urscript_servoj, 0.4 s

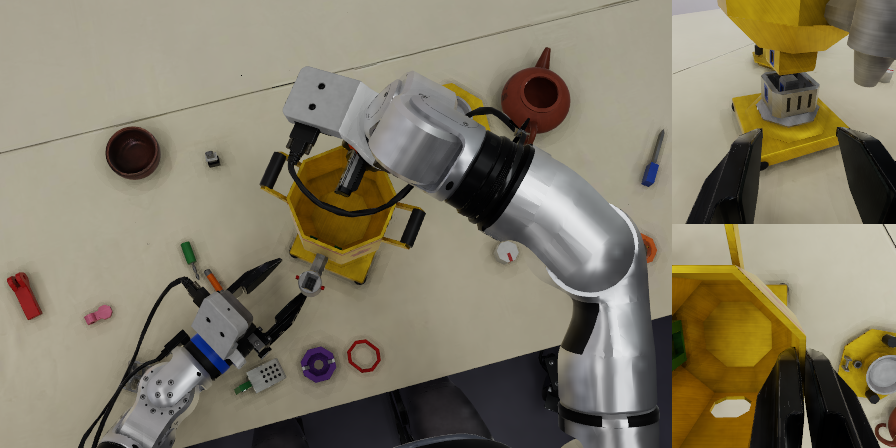R joints -111 -32 77 33 64 81 39, 343 -36 164, 16 22 -96, 81 -58 0, 3. L joints -24 62 -62 -2 -52 -32 -18, 253 62 61, 52 -84 -12, -84 -53 6, 41. Camera 139 34 833, 21 -5 -98, -22 -97 0
servoj([-1.9386, -0.5517, 1.3490, 0.5686, 1.1108, 1.4160, 0.6861]) # right
rq_move(245) # right
servoj([-0.4111, 1.0813, -1.0757, -0.0265, -0.9069, -0.5584, -0.3140]) # left
rq_move(123) # left

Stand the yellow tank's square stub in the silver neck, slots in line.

servoj([-1.9290, -0.5470, 1.3515, 0.5706, 1.1099, 1.4122, 0.6828]) # right
rq_move(255) # right
rq_move(124) # left
